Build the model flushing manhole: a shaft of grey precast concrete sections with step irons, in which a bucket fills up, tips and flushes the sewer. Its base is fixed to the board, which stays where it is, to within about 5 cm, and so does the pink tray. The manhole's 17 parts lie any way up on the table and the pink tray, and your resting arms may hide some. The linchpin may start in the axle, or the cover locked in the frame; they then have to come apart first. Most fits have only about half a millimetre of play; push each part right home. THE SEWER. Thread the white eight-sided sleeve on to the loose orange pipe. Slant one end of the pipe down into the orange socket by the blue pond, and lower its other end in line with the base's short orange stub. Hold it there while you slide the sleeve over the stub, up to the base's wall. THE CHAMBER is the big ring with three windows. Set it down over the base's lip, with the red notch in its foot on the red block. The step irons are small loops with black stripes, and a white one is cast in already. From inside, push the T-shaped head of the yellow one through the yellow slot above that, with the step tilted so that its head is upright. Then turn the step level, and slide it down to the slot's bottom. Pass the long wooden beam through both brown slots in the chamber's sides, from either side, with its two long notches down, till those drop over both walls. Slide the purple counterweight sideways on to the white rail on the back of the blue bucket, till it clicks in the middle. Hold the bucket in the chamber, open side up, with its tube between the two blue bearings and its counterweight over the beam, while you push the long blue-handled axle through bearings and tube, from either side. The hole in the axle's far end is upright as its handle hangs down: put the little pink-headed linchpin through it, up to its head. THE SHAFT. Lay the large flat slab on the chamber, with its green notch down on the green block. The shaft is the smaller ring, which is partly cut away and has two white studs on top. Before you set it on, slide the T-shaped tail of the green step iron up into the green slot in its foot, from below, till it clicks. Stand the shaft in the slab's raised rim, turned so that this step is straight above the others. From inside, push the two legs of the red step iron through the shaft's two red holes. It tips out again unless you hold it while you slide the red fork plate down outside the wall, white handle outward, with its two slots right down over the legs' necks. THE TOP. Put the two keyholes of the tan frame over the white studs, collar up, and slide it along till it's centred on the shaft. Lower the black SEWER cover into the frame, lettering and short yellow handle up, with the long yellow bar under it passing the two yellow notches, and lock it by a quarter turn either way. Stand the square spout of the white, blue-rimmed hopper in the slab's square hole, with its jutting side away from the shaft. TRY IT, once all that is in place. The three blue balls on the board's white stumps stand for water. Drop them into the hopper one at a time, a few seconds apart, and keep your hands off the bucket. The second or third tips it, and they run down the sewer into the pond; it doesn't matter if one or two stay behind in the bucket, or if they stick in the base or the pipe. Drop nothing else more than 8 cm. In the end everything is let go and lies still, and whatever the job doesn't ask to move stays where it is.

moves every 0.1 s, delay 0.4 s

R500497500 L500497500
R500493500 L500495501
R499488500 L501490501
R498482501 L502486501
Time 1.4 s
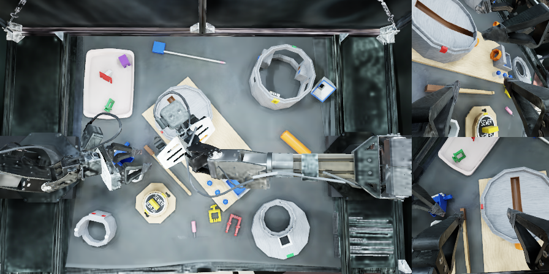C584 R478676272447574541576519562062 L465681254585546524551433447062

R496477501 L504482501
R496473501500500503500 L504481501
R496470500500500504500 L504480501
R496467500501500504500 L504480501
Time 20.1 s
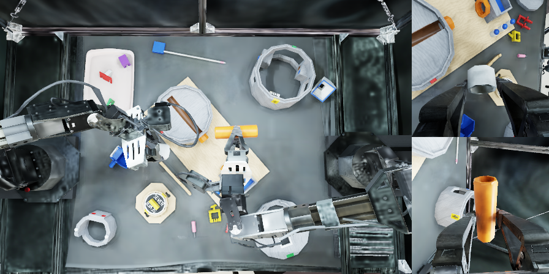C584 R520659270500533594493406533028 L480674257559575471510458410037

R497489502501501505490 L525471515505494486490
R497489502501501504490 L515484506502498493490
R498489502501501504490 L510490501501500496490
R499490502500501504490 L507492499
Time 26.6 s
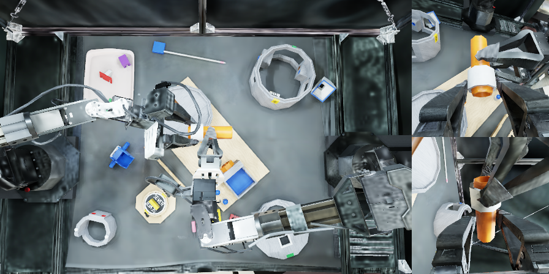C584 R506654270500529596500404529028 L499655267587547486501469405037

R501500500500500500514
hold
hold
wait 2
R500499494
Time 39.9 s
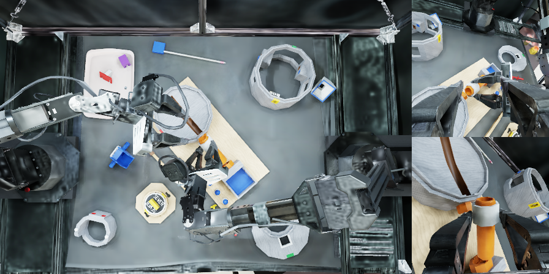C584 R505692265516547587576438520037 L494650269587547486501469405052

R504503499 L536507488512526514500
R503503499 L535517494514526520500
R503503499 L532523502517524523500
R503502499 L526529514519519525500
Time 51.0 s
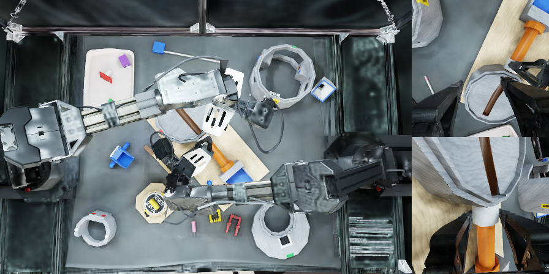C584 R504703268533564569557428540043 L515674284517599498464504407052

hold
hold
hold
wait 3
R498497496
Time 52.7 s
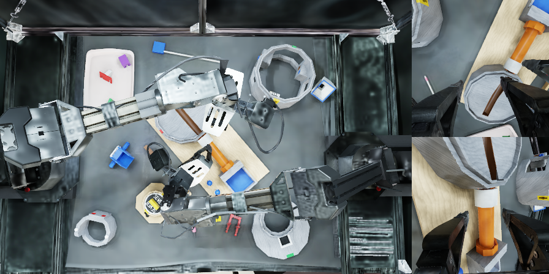C584 R504701260535564568555427540048 L515674284517599498464504407052

R504498504500501502495
R503500504
R503499505
R503497504
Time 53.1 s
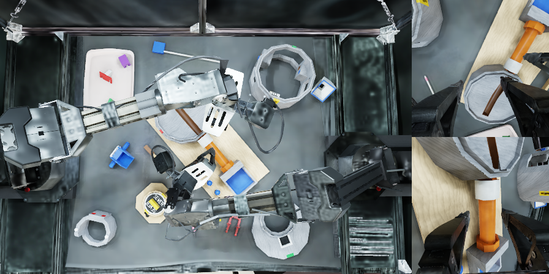C584 R506701259536564568555427540041 L515674284517599498464504407052

R502494504
R502493502
R501492502
R501493502
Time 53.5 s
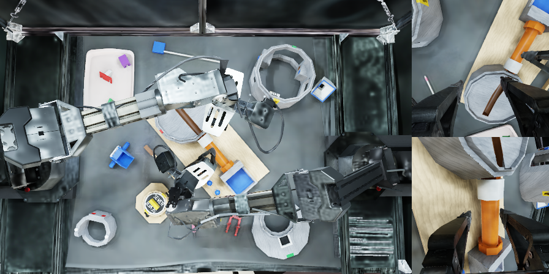C584 R507704259535564568555427540040 L515674284517599498464504407052

R501493502
R501494502
R501497502
hold
hold
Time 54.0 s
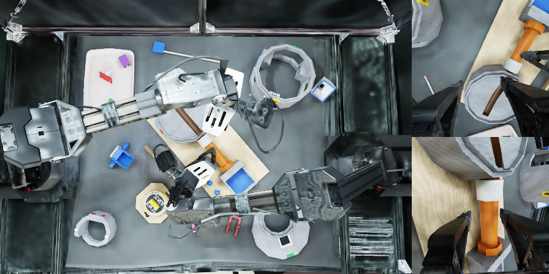C584 R507703260535565568556428540040 L515674284517599498464504407052

hold
hold
R501501501
R502503504501499499500
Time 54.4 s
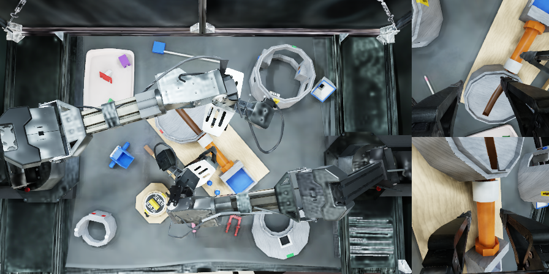C584 R507702260535565568557428539040 L515674284517599498464504407052

R503505506
R503505507
R502504506
R502503506
R502504506
R501503505
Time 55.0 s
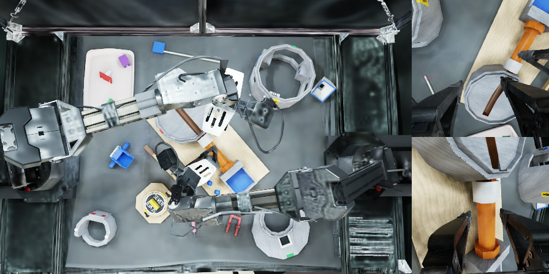C584 R508703261535564568556427540040 L515674284517599498464504407052

R500501503
hold
hold
hold
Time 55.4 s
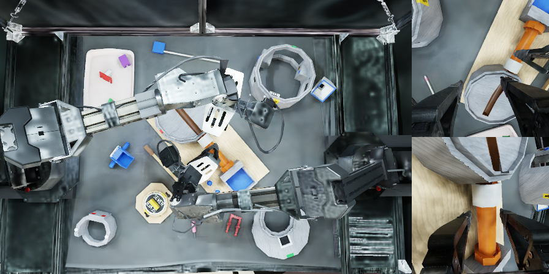C584 R509705263535564568556427540040 L515674284517599498464504407052

R500500502500500500460
R500500501500500500460
R500501501500500500473
R500501500500500500473
R501501500500500500473
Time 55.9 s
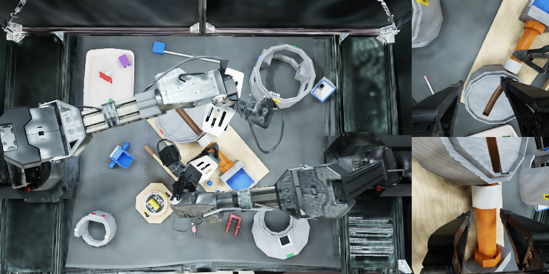C584 R509704263535564568556427539028 L515674284517599498464504407052

hold
hold
hold
hold
R500500499
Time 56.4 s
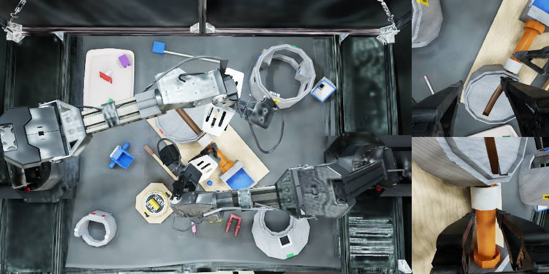C584 R509704263535564568556427539028 L515674284517599498464504407052

R501499498
R500499498
R501499498
R501499498
R500499498
hold
R500500498
R500500498
hold
R500500499500500500514
R500499499500499500505
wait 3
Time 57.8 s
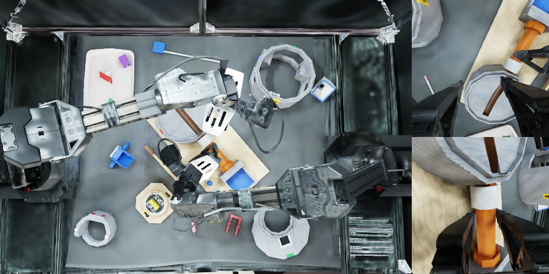C584 R509704263535564568557427539028 L515674284517599498464504407052

hold
hold
hold
hold
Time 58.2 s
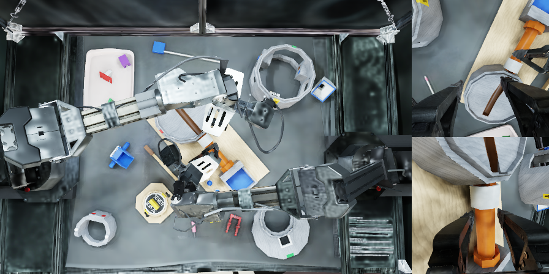C584 R509704263535564569556427540033 L515674284517599498464504407052

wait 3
R499500502
R498500504
R497499504
R496499504
R496500504
R495500505
R495500506
R496501506
R496502505
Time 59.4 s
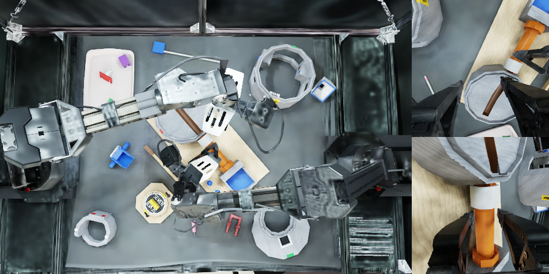C584 R509704263534564569555427540033 L515674284517599498464504407052

R496503505
R497503505
R498504505
R498504505
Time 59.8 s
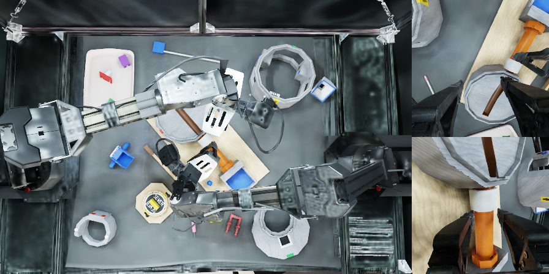C584 R508703264534564569556427540033 L515674284517599498464504407052

R498504505
R498504505
R499505504
R500504502
R500503502
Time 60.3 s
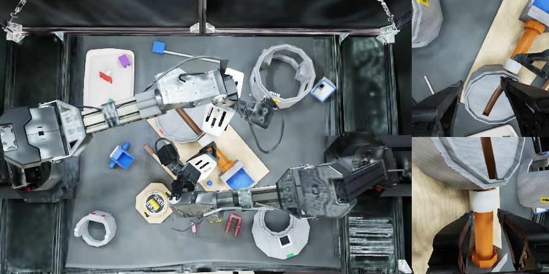C584 R507703264533564569556428540033 L515674284517599498464504407052

R500503502
R500504502
R501503503
R500503502
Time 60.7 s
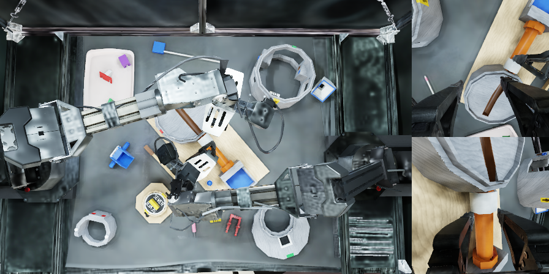C584 R507703264534564569556427540033 L515674284517599498464504407052

R500503502
R500503502
R500503503
R500504502
R500503502
R500501499 L495490499500500498500
R500499495 L490480499501500497500
R499496492 L480459498503499493500
R498494490 L472445497504499489500
R496489484 L464438496505499487500
R494485479 L459438494506499486500
R495471492495497497500 L452444493506499487500
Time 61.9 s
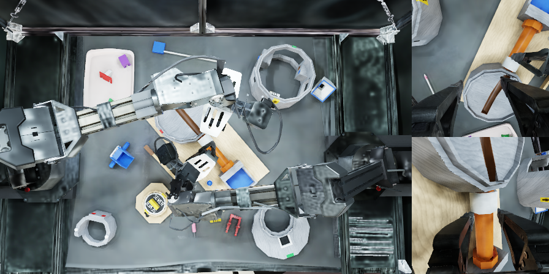C584 R507703264535564569556427539033 L512669284519598499465506407052

R498458505490496493500 L449448492506499486500
R509459527483501492500 L445456491506499486500
R518462545478507492500 L443462491506499487500
R530474554473513494500 L442471490506499487500
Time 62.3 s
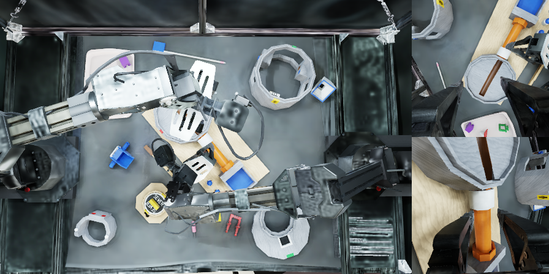C584 R506699262536564568554426541033 L499648281535593506467518407052

R537483554470516496500 L442479489506499488500
R543486549467516499500 L445488489506499488500
R546487545465515501500 L448494490505499489500
R548484540464515507500 L460502492504499492500
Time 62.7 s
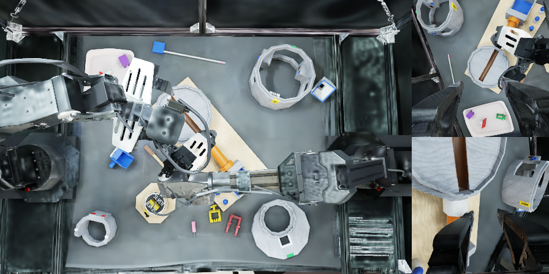C584 R511690276549573548546432556033 L479631276551585513473530409052

R548482536464515511500 L471506495503499495500
R545479530467515516500 L486509499
R542478525470514519500 L497509501
R528489508481508514500 L503510501
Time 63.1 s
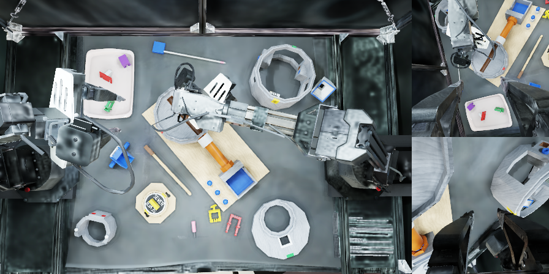C584 R527687295555583504559458569033 L460625272565574519479541411052

R515502494491503508500 L504510502
R501504484496499504500 L504509502
R496500485498498503500 L504508502
R496495489499498503500 L502506501
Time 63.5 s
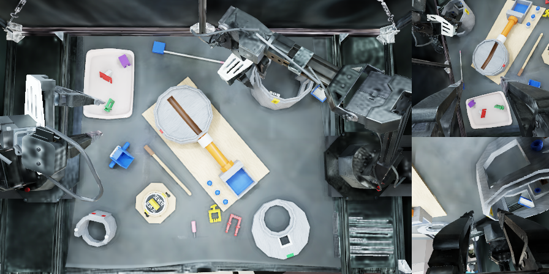C584 R543683308537586465577494564033 L455625271567571520481543412052

R496493490499498503500 L501503501
R496494490499498502500
R497494490499498502500
R497495493
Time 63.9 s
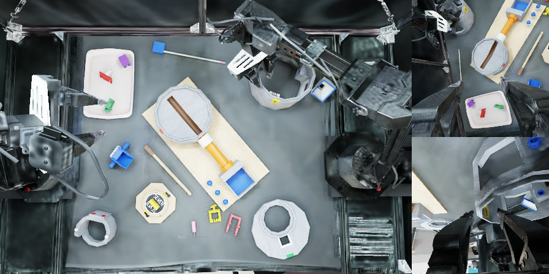C584 R544685307535586462577497563033 L456627271566573520480542412052

R498497496
R499499498
hold
hold
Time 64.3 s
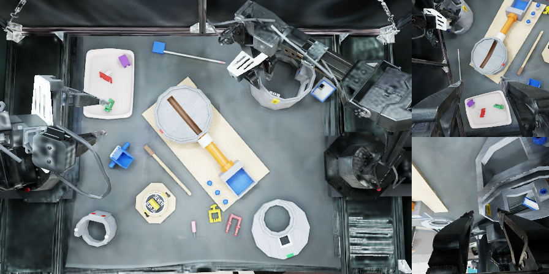C584 R544684305534586462576498565033 L456627272565573520480542412052

hold
R501505497
R503510495
R504513493
R504512494500499500500
R504511495
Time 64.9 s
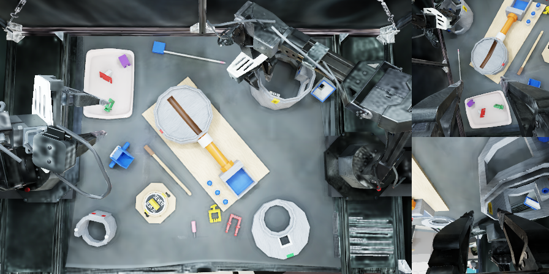C584 R544684304534586462576499565033 L456627272565573520480542411052

R503510496
R502506498
R502506498
R503507498
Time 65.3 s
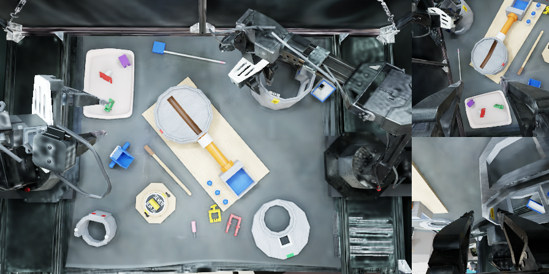C584 R545688302534586462576499565033 L456627272565573520480542411052

R503508497
R503507498
R502505498
R501503499
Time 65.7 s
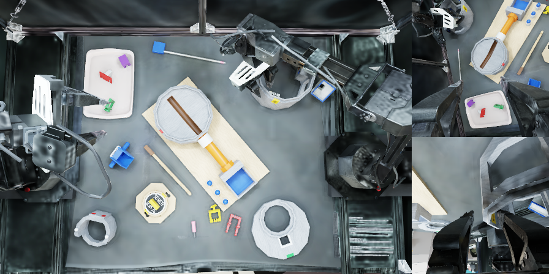C584 R546690301534586462576499565033 L456627272565573520480542411052

hold
hold
hold
hold
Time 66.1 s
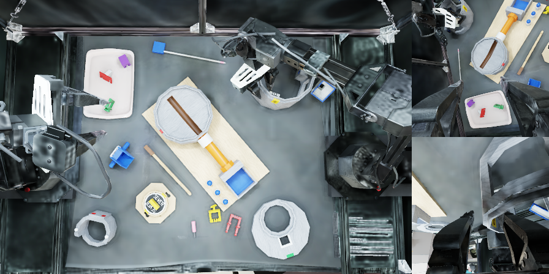C584 R546692300534586462576499565033 L456627272565573520480542411052

R500501500500500499467
R500501500500500499467
R500500500500500500481
R500500501500500500491
R500501501500500500490
R500501500500500500490
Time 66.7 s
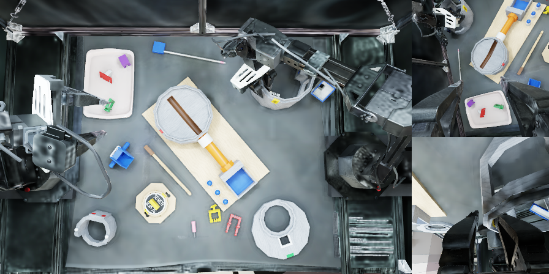C584 R547692300534586463576499566010 L456627272565573520480542411052

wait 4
R500496500 L504509498494496498500
R500493501 L508519496488492496500
R498482501501495502490 L513532495479485493500
R496470502502490504490 L516541493473480491500
R488470503504476508490 L516547494469476491500
R483476503505465512490 L513548495468474491500
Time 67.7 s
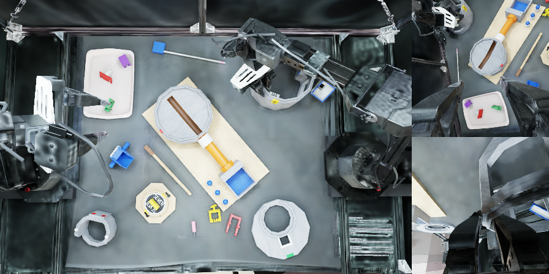C584 R547692300534586462575499566010 L457630271566573518485536408052

R479481502506458513490 L509547497468472491500
R478481502506457512490 L505546499469471491500
R477479503506457510490 L501544501470470491500
R476478503507457509490 L497543504471469492500
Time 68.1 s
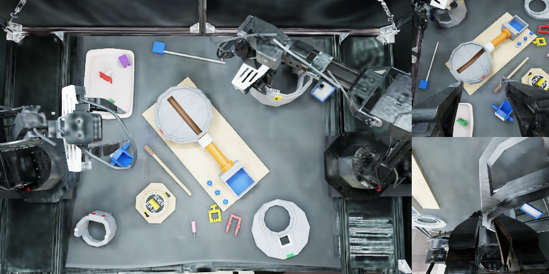C584 R545686300536589471556504583010 L463646269569571511516500401052

R474476503507456508490 L493542506473469493500
R473475502507456508490 L490541507474469494500
R472478500507456506490 L490532506480475495500
R471482500508456505490 L491524506486481496500
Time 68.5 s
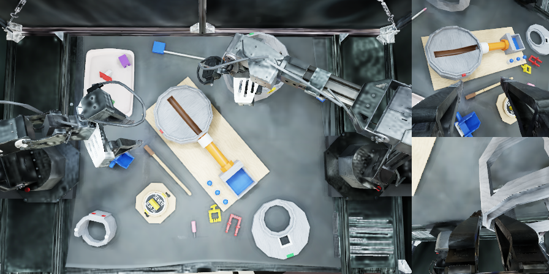C584 R539682300535593494503505600010 L463663269572568511549460422052

R471486498508456503490 L495512504493490498500
R471488496509456502490 L497506502498496499500
R472489494509457500490 L499502501
R471487492510457499490
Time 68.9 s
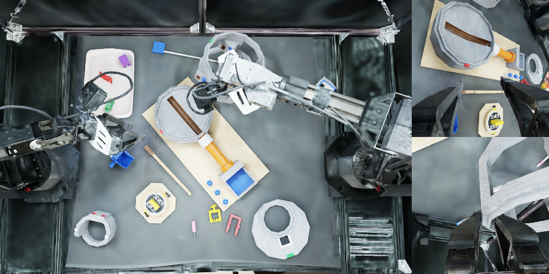C584 R528677300524595519442499581010 L460675271572567516566438458052

R471486489510457498490
R470485488511457497490
R470488486512459497490
R472490485512461497490
